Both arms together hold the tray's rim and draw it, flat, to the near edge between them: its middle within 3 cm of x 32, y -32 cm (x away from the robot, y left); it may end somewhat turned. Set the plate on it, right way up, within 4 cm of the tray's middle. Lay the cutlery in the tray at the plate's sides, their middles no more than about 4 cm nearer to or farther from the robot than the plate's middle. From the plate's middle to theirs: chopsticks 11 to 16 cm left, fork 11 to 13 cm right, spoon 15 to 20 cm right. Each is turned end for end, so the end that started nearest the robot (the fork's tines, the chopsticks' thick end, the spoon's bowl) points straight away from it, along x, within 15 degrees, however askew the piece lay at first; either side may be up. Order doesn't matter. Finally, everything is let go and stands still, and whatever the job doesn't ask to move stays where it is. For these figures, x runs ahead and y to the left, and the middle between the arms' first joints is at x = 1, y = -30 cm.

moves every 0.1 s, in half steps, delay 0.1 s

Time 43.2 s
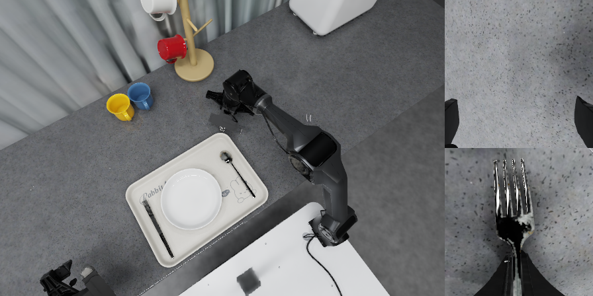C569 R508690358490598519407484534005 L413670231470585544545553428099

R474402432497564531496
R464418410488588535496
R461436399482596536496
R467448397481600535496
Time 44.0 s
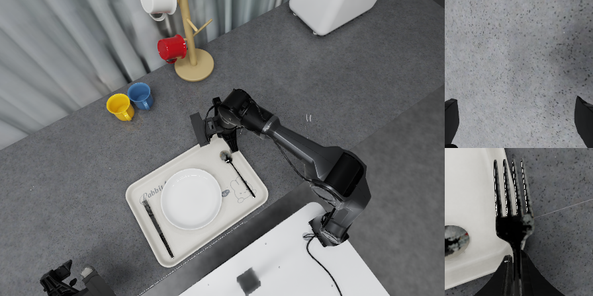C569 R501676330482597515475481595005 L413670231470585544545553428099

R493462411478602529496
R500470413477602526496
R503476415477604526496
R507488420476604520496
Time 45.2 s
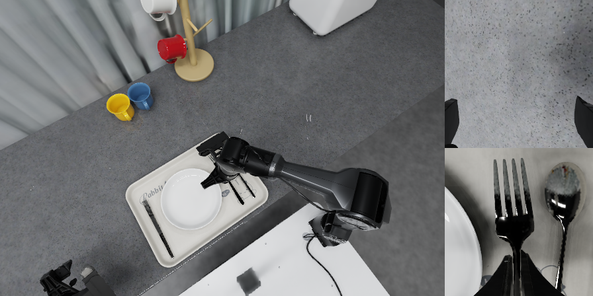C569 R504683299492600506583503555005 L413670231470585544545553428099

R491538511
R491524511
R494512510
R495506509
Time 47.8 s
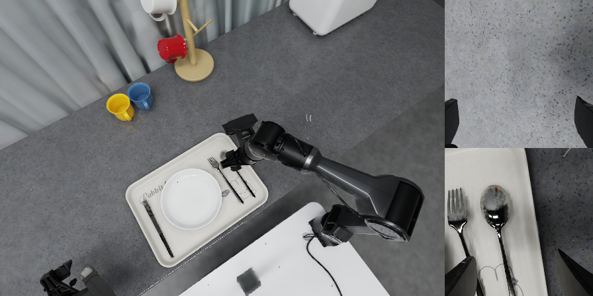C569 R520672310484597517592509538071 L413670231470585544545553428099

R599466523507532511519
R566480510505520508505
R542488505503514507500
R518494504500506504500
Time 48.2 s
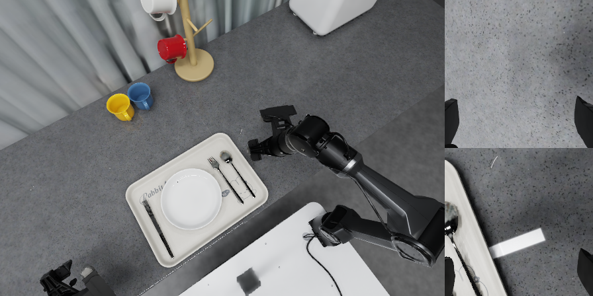C569 R536666314483595525597512520099 L413670231470585544545553428099

R503498502
R496500502
R494500501
R494500501
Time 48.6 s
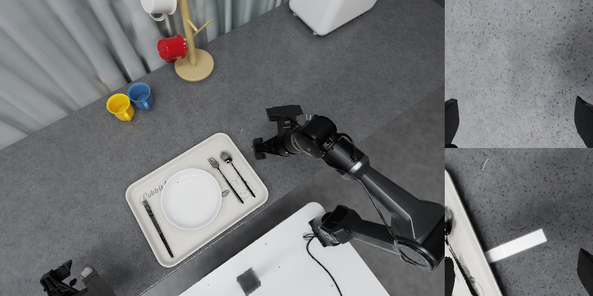C569 R538665314482595526597513518099 L413670231470585544545553428099

R494500501
R494500501
R494500501
R496500502
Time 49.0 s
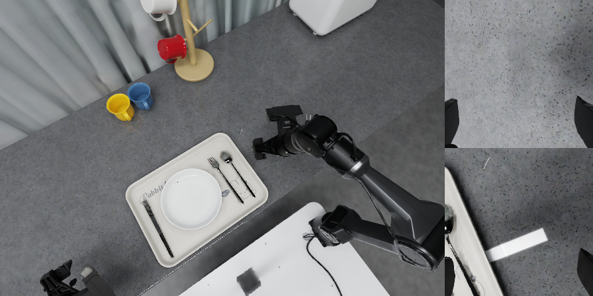C569 R538665314482595525597514519099 L413670231470585544545553428099

hold
hold
hold
hold
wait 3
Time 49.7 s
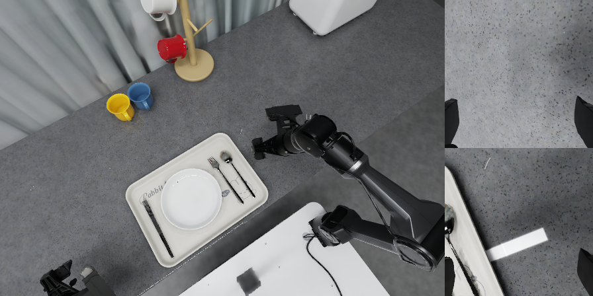C569 R538666314482595525597514519099 L413670231470585544545553428099

hold
hold
hold
hold
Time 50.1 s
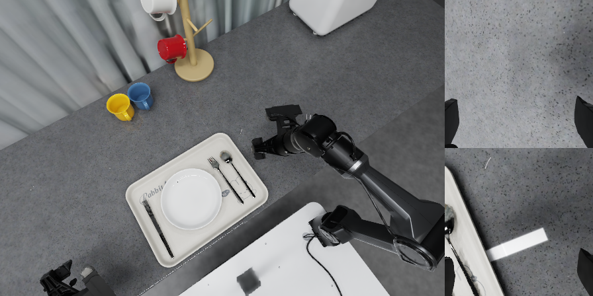C569 R538666314482595525597514519099 L413670231470585544545553428099

hold
hold
hold
hold
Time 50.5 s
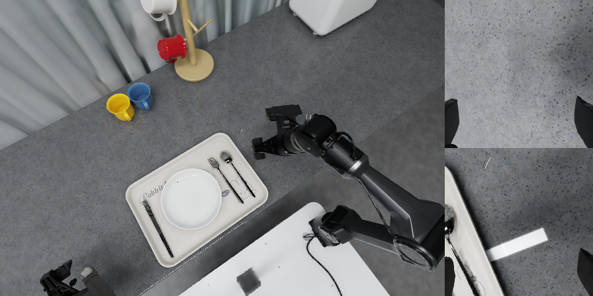C569 R538666314482595525597514519099 L413670231470585544545553428099

hold
hold
hold
hold
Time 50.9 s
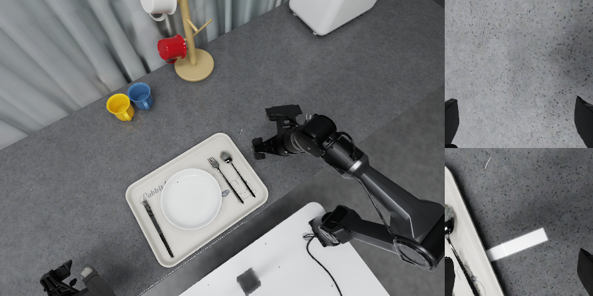C569 R538666314482595525597514519099 L413670231470585544545553428099

done
